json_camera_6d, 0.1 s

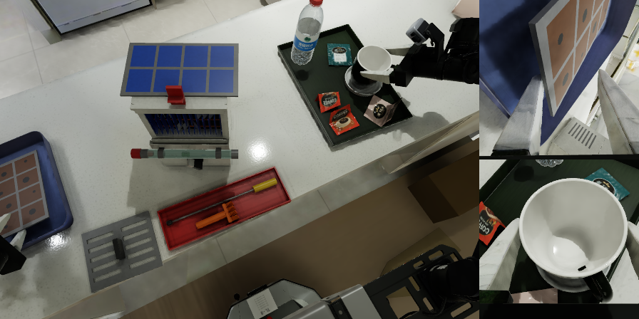R 353 -253 775, -68 -31 67, 62 -72 30, 88. L -494 146 652, -14 -53 84, -29 -78 -55, 43. Camera 717, 0 -38 -93
{"right": {"position": [0.353, -0.253, 0.775], "rotation": [-0.392, -0.617, -0.682, 0.623, -0.724, 0.297], "gripper": 0.088}, "left": {"position": [-0.494, 0.146, 0.652], "rotation": [-0.946, 0.322, 0.047, -0.294, -0.783, -0.548], "gripper": 0.043}}

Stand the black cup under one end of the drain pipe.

{"right": {"position": [0.354, -0.255, 0.775], "rotation": [-0.392, -0.615, -0.684, 0.623, -0.725, 0.295], "gripper": 0.058}, "left": {"position": [-0.495, 0.145, 0.648], "rotation": [-0.936, 0.348, 0.055, -0.337, -0.836, -0.433], "gripper": 0.044}}
